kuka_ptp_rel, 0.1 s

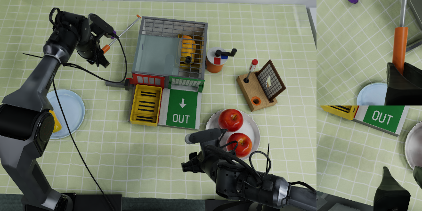R joints 71 65 -35 -29 49 73, 149 -119 116, 41 12 -91, 28 -96 0, 43. L joints -14 110 -100 4 68 25, 443 222 150, 24 2 -97, -61 -78 -16, 16. Camera -6 0 850, 38 2 -92, 4 -100 0

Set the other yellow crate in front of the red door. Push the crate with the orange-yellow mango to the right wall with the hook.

R: GRIP(42.3)
L: PTP_REL {A1 -1.98, A2 -0.79, A3 1.00, A4 0.56, A5 -0.01, A6 -2.59}
L: GRIP(0.0)
